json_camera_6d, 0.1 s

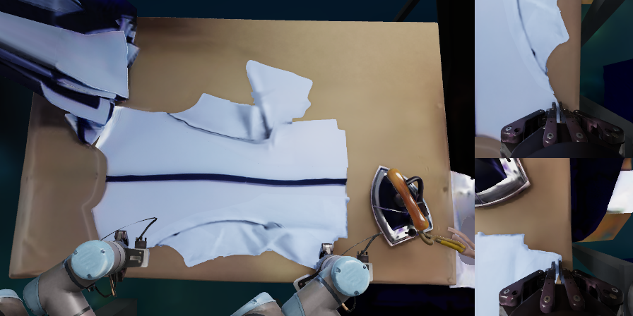R 227 296 1198, -2 18 98, -3 98 -18, 9. L -302 262 1196, -2 18 98, -4 98 -18, 9. Camera 1250, 2 -17 -99
{"right": {"position": [0.227, 0.296, 1.198], "rotation": [0.999, 0.034, 0.011, -0.032, 0.983, -0.180], "gripper": 0.009}, "left": {"position": [-0.302, 0.262, 1.196], "rotation": [0.999, 0.040, 0.017, -0.036, 0.983, -0.179], "gripper": 0.009}}

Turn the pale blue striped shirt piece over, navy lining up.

{"right": {"position": [0.228, 0.276, 1.123], "rotation": [0.999, 0.033, 0.002, -0.032, 0.984, -0.177], "gripper": 0.000}, "left": {"position": [-0.301, 0.244, 1.127], "rotation": [0.999, 0.040, 0.014, -0.036, 0.984, -0.177], "gripper": 0.000}}
